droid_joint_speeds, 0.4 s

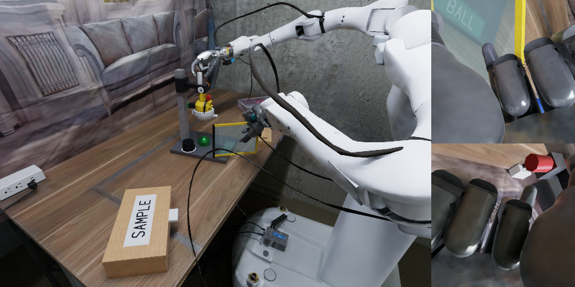R joints 35 -37 -122 -52 52 41 19, 685 -49 291, -18 70 -69, -96 -27 -2, 37, tips -45 -137 236, -42 -186 236, -13 -141 136, 7 -140 130, 21 -146 122. L joints 80 63 -2 -144 100 -34 2, 389 115 142, 79 12 -61, 25 -96 13, 47, tips -65 142 221, -64 199 221, -25 149 130, -6 151 126, 10 156 118. Camera 98 807 546, 44 -74 -51, -86 -51 0

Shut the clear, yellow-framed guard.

[0.00, 0.00, 0.00, 0.00, 0.00, 0.00, 0.00, 0.57, 0.000, 0.000, 0.000, 0.000, 0.000, 0.000, 0.000, 0.000, 0.000, 0.000, 0.000, 0.000, 0.000, 0.000, 0.000, -0.62, -0.57, 0.76, -0.01, 0.03, -0.07, -1.02, 0.47, 0.000, 0.000, 0.000, 0.000, 0.000, 0.000, 0.000, 0.000, 0.000, 0.000, 0.000, 0.000, 0.000, 0.000, 0.000]
